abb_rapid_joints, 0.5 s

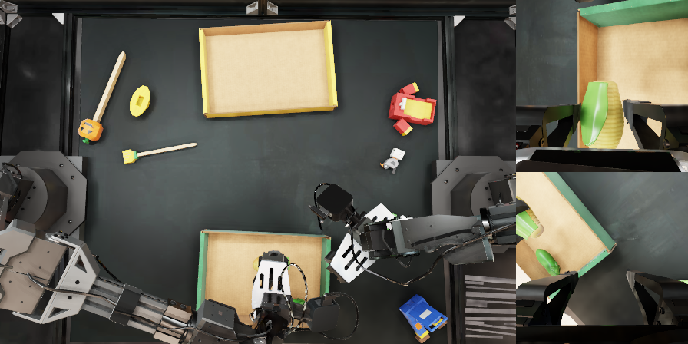R joints 12 -9 41 9 43 51, -91 -162 94, -19 22 -96, 68 -67 -29, 63. L joints -26 35 -19 29 76 -28, -124 -32 98, 39 -22 -90, -92 2 -40, 39. Camera 1 3 847, 7 0 -100, 1 -100 0
T_ROB_R: MoveAbsJ [12.0,-8.6,41.2,9.0,43.5,51.1], vmax, fine, tool0;
T_ROB_R: g_MoveTo 63.4;
T_ROB_L: MoveAbsJ [-25.6,35.4,-19.1,28.9,75.8,-27.8], vmax, fine, tool0;
T_ROB_L: g_MoveTo 38.7;

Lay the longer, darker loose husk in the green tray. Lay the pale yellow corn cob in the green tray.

T_ROB_R: MoveAbsJ [4.6,-14.4,47.4,9.2,44.3,59.0], vmax, fine, tool0;
T_ROB_R: g_MoveTo 64.1;
T_ROB_L: MoveAbsJ [-22.8,42.3,-28.1,28.8,74.1,-23.9], vmax, fine, tool0;
T_ROB_L: g_MoveTo 27.8;
